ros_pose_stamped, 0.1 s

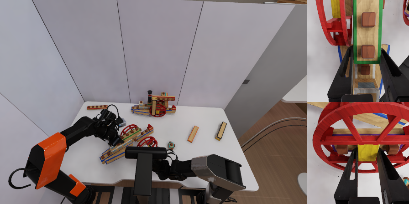R 211 -3 105, 78 39 -50, 60 -70 39, 24. L 240 151 137, 18 -45 -88, -76 -63 17, 31. Camera -100 -13 808, 70 -1 -72, 3 -100 4
right_pose: {position: {x: 0.2107, y: -0.0026, z: 0.1048}, orientation: {x: 0.773, y: 0.389, z: 0.501, w: 0.001}}
right_gripper: {position: 0.0237}
left_pose: {position: {x: 0.2401, y: 0.1508, z: 0.1373}, orientation: {x: 0.886, y: -0.392, z: 0.176, w: 0.175}}
left_gripper: {position: 0.0313}

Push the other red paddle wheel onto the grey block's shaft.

right_pose: {position: {x: 0.2114, y: 0.0196, z: 0.1074}, orientation: {x: 0.771, y: 0.372, z: 0.515, w: -0.042}}
right_gripper: {position: 0.0000}
left_pose: {position: {x: 0.2402, y: 0.1508, z: 0.1375}, orientation: {x: 0.886, y: -0.392, z: 0.177, w: 0.175}}
left_gripper: {position: 0.0003}
